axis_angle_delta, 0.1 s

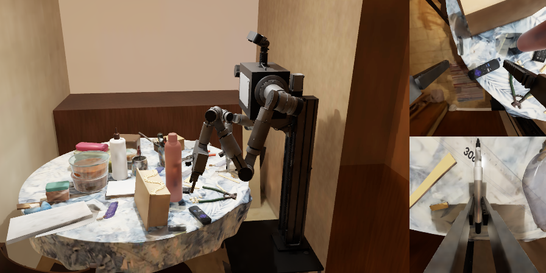R 152 -67 15, 0 1 -100, 8 -100 -1, 10. L 387 407 177, 27 2 -96, -3 -100 -3, 92. Camera 477 1775 892, -10 -93 -34, -99 11 0

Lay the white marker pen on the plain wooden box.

right position: 0.0 0.0 0.0; rotation: 0.35 -0.59 -0.73 0.1; gripper: 0.0
left position: -0.1 0.2 -0.1; rotation: 0.48 0.80 0.35 0.1
